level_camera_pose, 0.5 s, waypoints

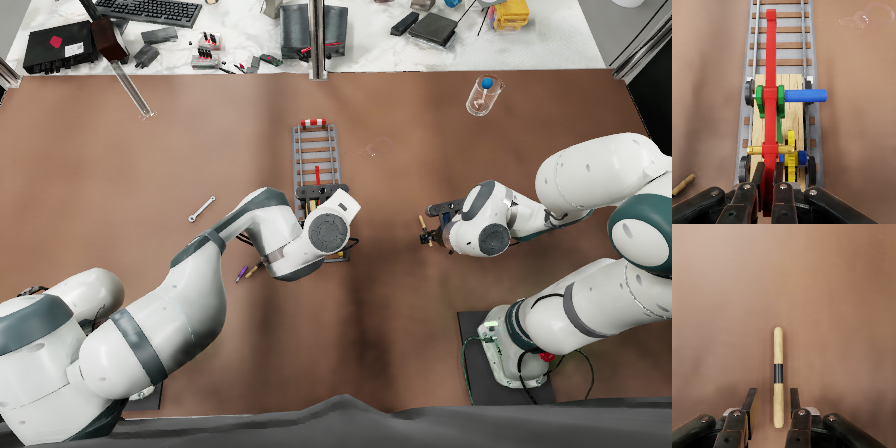R 309 1062 446, -11 90 41, 97 1 23, 30. L -23 920 415, -5 89 45, 100 1 9, 10. Camera 1117, 1 91 41, 100 -2 0
R577765361489590541597501523030 L494730354495589545600501509010

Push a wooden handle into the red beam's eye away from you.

R577775363489590541597501523030 L494730354495589545600501509000
